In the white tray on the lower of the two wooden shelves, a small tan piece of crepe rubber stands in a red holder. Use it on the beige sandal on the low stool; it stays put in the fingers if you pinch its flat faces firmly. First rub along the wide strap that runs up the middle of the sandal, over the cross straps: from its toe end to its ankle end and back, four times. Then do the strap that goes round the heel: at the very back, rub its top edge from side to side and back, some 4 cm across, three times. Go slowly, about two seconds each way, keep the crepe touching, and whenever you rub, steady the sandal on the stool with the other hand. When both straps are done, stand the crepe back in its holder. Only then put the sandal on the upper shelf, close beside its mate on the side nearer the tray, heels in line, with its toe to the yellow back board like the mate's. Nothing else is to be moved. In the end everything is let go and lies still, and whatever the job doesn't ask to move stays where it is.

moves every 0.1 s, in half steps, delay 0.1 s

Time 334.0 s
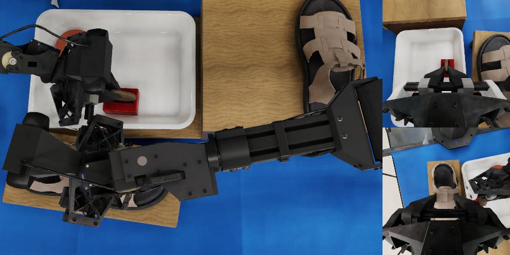C578 R459666266455589509520501598049 L472678300560580498495501400003

R501506498 L484516496497500505498
R501508498 L484518496498500507498
R499506498 L489514497
R502508501 L491510498
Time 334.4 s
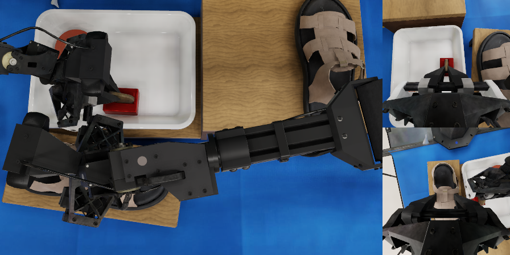C578 R459666266455589509520501598049 L470680300559581497495500400003

R500504500 L496504499
R499506498
R502508499
R502508499
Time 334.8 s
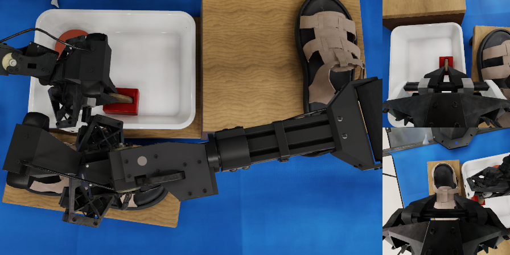C578 R459666266455589509520501598049 L470680300558581497494500400003

R501506498
R502508499
R501508498 L500500500500500500531
R500508500 L500498500500500500531
R501508498 L500498500500500500522
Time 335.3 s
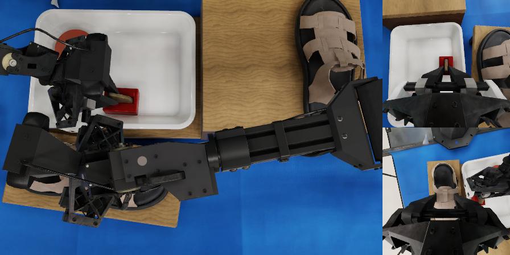C578 R459666266455589509520501598049 L470680300558582497495500400029

R502508499 L501498502502500499505
R501508498 L499494502
R501508498 L496490501
R501508498 L490474501
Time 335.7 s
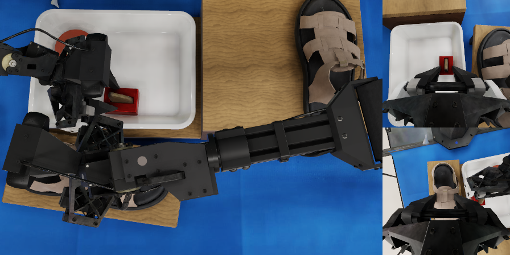C578 R459666266455589509520501598049 L469680300558582497495500400034

R499506498 L481464499499502498500
R501508498 L471452502501504496500
R501508498 L464446504503502495500
R501508498 L457442504502500491500
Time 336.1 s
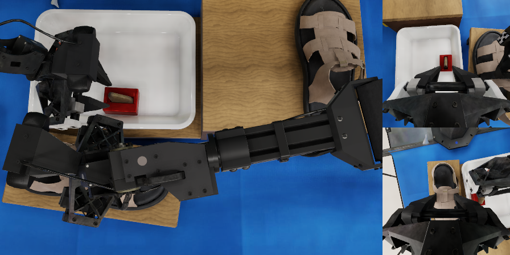C578 R459666266455589509520501598049 L465673300559580496495499400034

R501508498 L453442503502500491500
R501508498 L453444503502500491500
R500508500 L454446505501500489500
R501508498 L466462504500500494500
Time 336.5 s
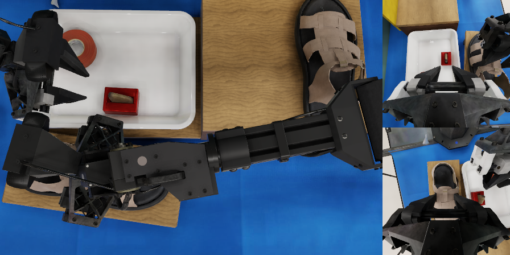C578 R459666266455589509520501598049 L457662300564576497494501400034

R502508499 L478476502
R501508498 L489490499
R501508498 L496496499
R501506498
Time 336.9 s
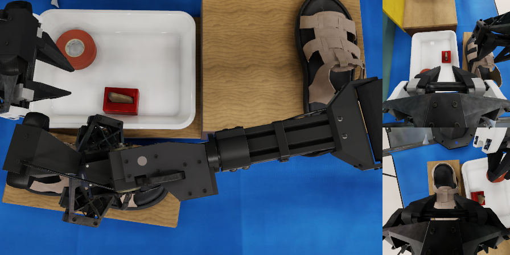C578 R459666266455589509520501598049 L455659300565575497494501400034

R501508498
R501508498
R501508498
R500508500
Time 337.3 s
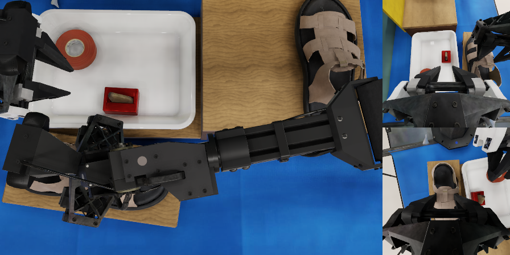C578 R459666266455589509520501598049 L454659300565576497494501400034

R500506500
R500508500
R499506498
R500508500
R500508500
R501508498
R501508498
R501508498
R502502499
R502494499
R510476499500496500490
R518460499500494500490
R530438502500486500490
R538418503499478502490
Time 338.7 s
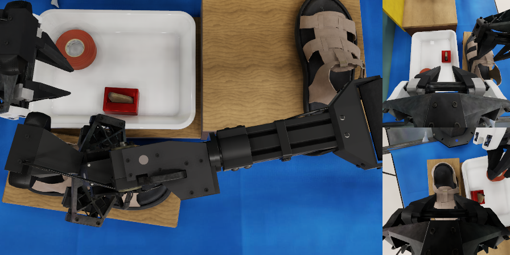C578 R462666266458591508517500599049 L454659300565576497494501400034

R543410510498470507490
R541406519497466511490
R536418531496464514490
R535432534496462514490
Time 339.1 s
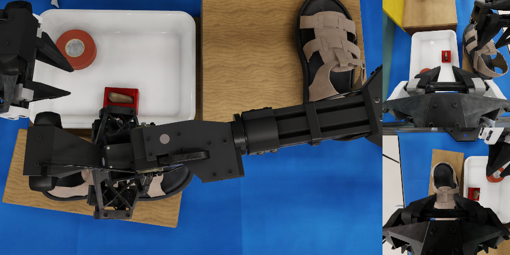C578 R470660267460592498495500600049 L454659300565576497494501400034

R535440534496460514490
R537444533495460512490
R538444531495462512490
R538448529495462512490
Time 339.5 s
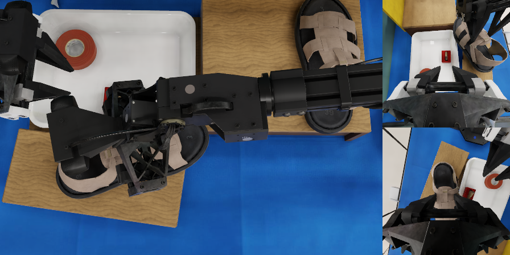C578 R478658273462592486469502595049 L454659300565576497494501400034

R538448529495462512490
R538450531495460512490
R540452530496460509490
R540454530496462509490
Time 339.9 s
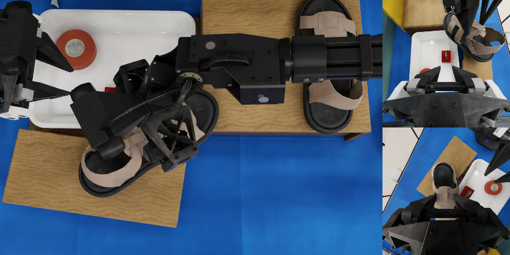C578 R485656278467591475445503584049 L454659300565576497494501400034

R539454528496462509490
R539456526495460510490
R541458526495460510490
R541460528496462507490
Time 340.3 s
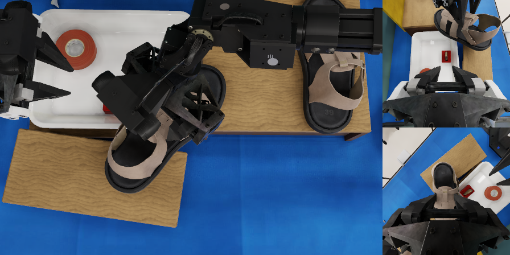C578 R492655283474590465426504567049 L454659300565576497494501400034

R547460532496462509490
R551466533496460507490
R561470536496462507490
R566474541496464507490
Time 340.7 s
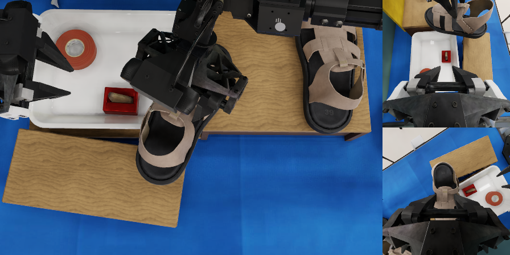C578 R502654289484589458411505545049 L454659300565576497494501400034

R550474529498476507490
R550476529498478507490
R558480529498472509490
R551480525498476507490
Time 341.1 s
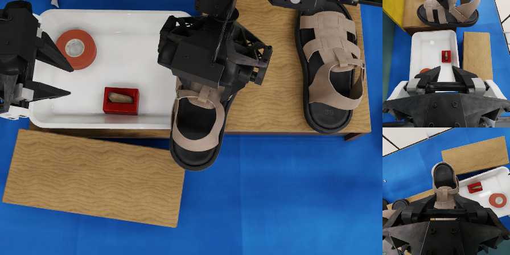C578 R512654295491589454404505528049 L454659300565576497494501400034

R556482534498476507490
R558486533498474507490
R552484529500476506490
R545484526499480504490
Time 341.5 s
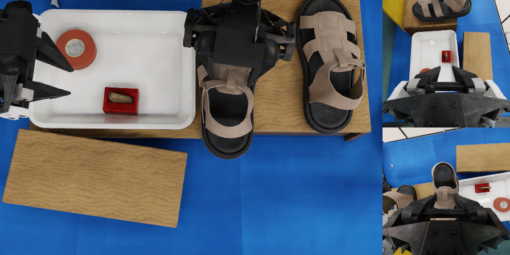C578 R521654301497588453401504513049 L454659300565576497494501400034

R537486518499482504490
R532486516499486504490
R527486513499488504490
R524486510500490506490
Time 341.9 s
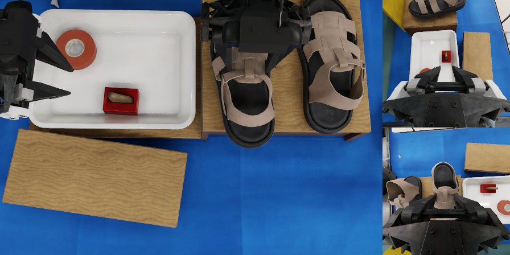C578 R527654304502588452400504503049 L454659300565576497494501400034

R519486509500492506490
R517486508499492504490
R515486508499494504490
R515486508500494506490
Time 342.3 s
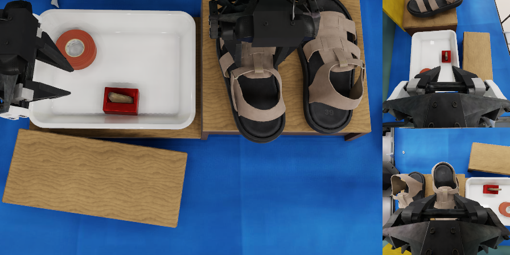C578 R530654306505588452400504498049 L454659300565576497494501400034

R514486506499494504490
R509484504499496504490
R504486499
R501486498
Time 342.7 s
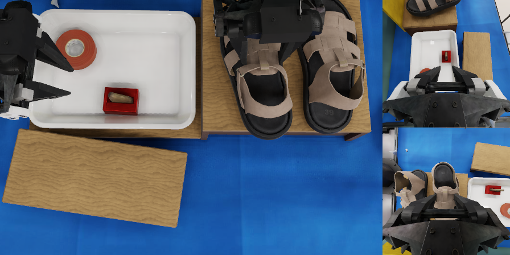C578 R531654307506588452400504496049 L454659300565576497494501400034

R499486498500500506490
R499486498500500506490
R499490498
R500492500
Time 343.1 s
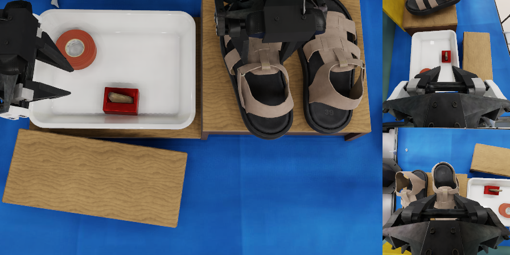C578 R531653307504588452400502495049 L454659300565576497494501400034

hold
hold
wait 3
R502504501
R505506503502500499490
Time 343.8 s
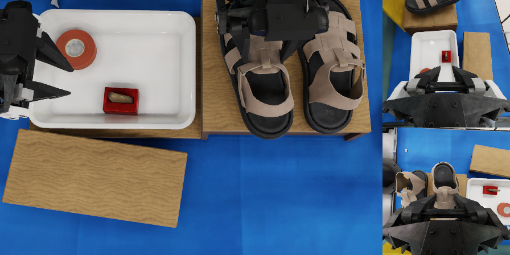C578 R532653307504588452400502496049 L454659300565576497494501400034

R511512509506500500490
R517516514508498500490
R514512513506498500490
R512514511
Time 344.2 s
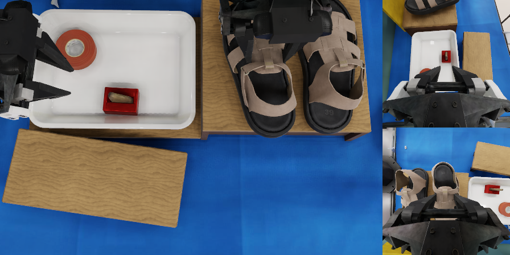C578 R533655308503589455400501495049 L454659300565576497494501400034

R511516509504500499490
R509516510
R506514507
R506518505504500499490
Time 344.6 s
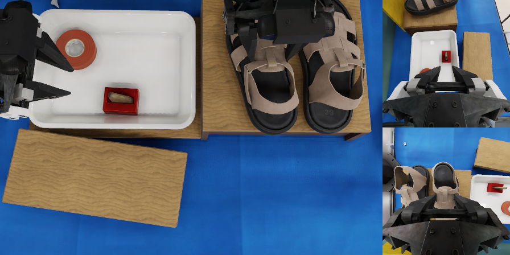C578 R535657310503590456400501495049 L454659300565576497494501400034

R503518503
R503514503
R502512501
R500508500
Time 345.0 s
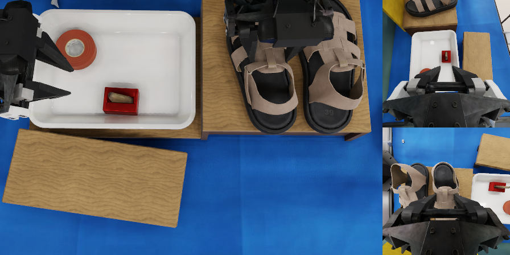C578 R535659310503590457400501495049 L454659300565576497494501400034

R500506500
R500506500
R502506499
R502506499
R502504499
R501504498
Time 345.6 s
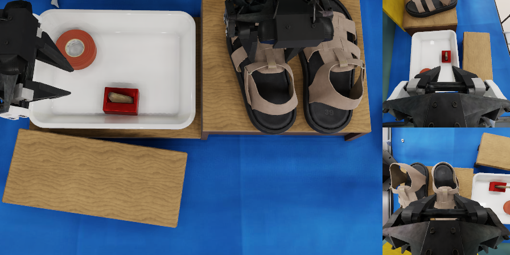C578 R535659310503590457400501495049 L454659300565576497494501400034

hold
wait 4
R500500500499500498518
R500500500499498498518
R498498501500498500512
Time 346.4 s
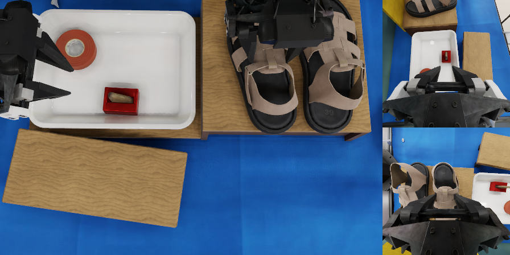C578 R536659310504590457400502495064 L454659300565576497494501400034

hold
R497494503
R497490503
R495482506
R496478507
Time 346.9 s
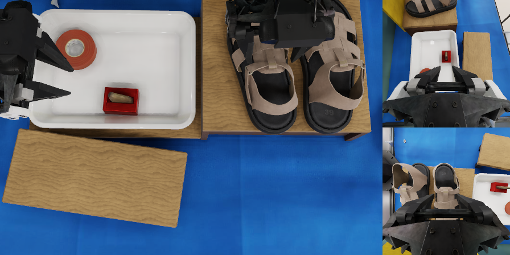C578 R536658310504590457400502494064 L454659300565576497494501400034

R495472512
R496466514
R496458516
R497456520
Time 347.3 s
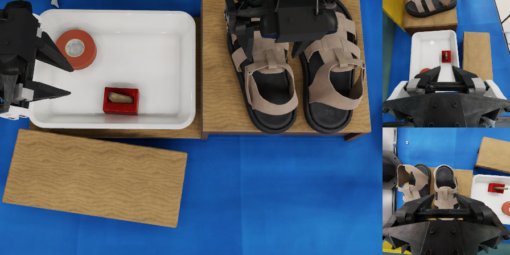C578 R535654310505590456400502493064 L454659300565576497494501400034

R497444518
R498438513
R498434509
R500432508
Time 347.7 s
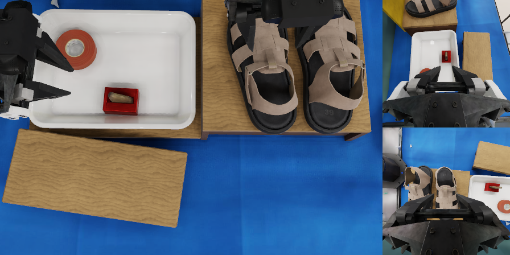C578 R535646312506590456400503493064 L454659300565576497494501400034

R500442508
R500450506
R498466509
R498478507
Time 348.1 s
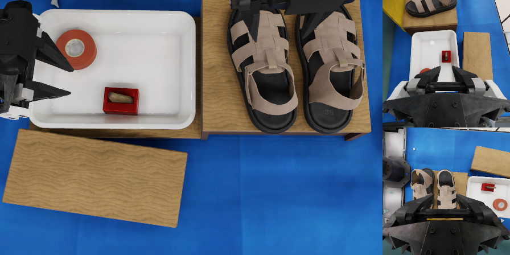C578 R535640312506590456400503492064 L454659300565576497494501400034

R498484509
R500486506501504504500
R500486506
R498488507
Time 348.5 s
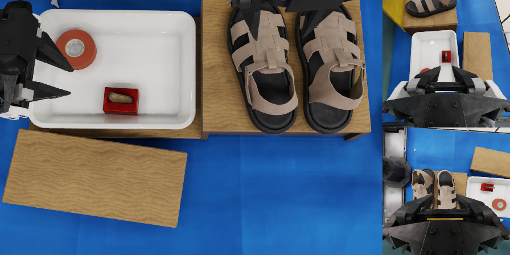C578 R535639312506590456400503493064 L454659300565576497494501400034

R500490506
R499494504
R501496502
hold
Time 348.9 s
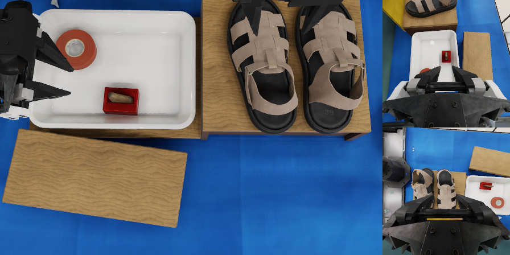C578 R535638313504590457400502494064 L454659300565576497494501400034

hold
hold
hold
hold
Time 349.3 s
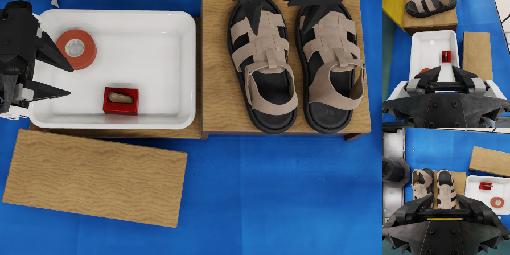C578 R535638313504590457400501494064 L454659300565576497494501400034

hold
hold
hold
hold
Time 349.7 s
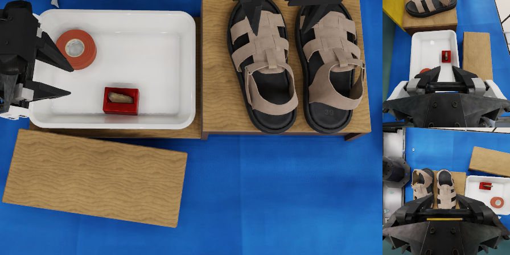C578 R535638313504590457400501494064 L454659300565576497494501400034

hold
hold
hold
hold
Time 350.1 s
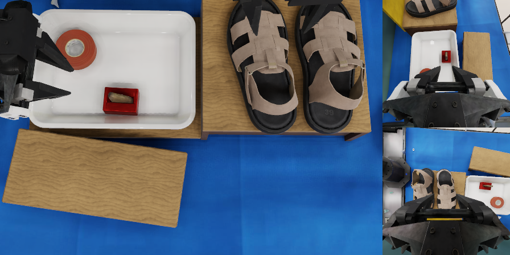C578 R535638313504590457400501494064 L454659300565576497494501400034

done
